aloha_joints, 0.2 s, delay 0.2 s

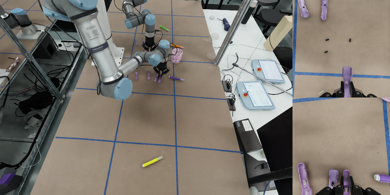R joints 37 -60 88 -79 114 -22, 486 -217 24, 0 0 -100, 99 -12 0, 17. L joints -24 -140 -88 -86 -106 -163, 377 -1 79, 0 0 -100, 100 -1 0, 16. Camera 419 -1125 1005, -3 56 -83, 100 7 1
[-0.415, -2.440, -1.544, -1.493, -1.850, -2.851, 0.18, 0.642, -1.044, 1.532, -1.386, 1.998, -0.379, 0.19]

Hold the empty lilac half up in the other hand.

[-0.415, -2.440, -1.544, -1.493, -1.850, -2.851, 0.00, 0.670, -1.160, 1.566, -0.992, 2.112, -0.268, 0.37]
